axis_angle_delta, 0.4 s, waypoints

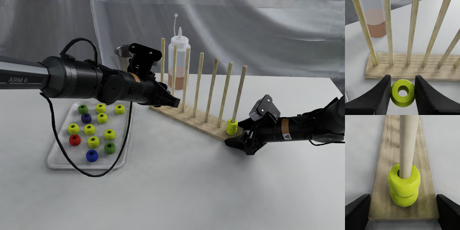R 432 -176 12, 39 72 -58, 87 -50 -2, 71. L 439 30 135, 69 -39 -60, -49 -87 0, 27. Camera -62 -20 513, 74 3 -67, 5 -100 2

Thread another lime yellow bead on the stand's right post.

right position: 0.0 0.0 0.0; gripper: 6.3
left position: -2.3 -9.3 6.9; rotation: -0.12 -0.15 -0.98 9.4; gripper: 1.2
